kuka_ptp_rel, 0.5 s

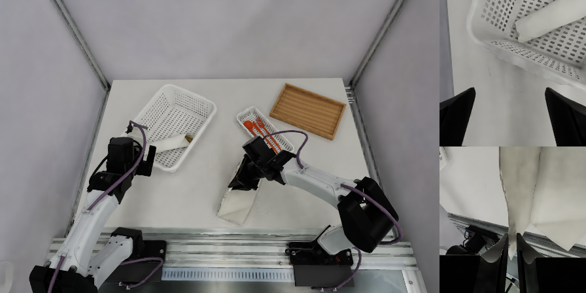R joints 41 87 54 -28 -15 69, 209 -21 105, 18 51 -84, -34 -77 -54, 9. L joints -8 53 40 -29 -15 11, 273 318 167, 75 14 -64, -7 -95 -30, 85. Camera -129 -3 983, 48 3 -87, 2 -100 -3

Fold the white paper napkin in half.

R: PTP_REL {A1 -3.51, A2 -4.66, A3 -9.58, A4 7.55, A5 -3.48, A6 -1.64}
R: GRIP(0.0)
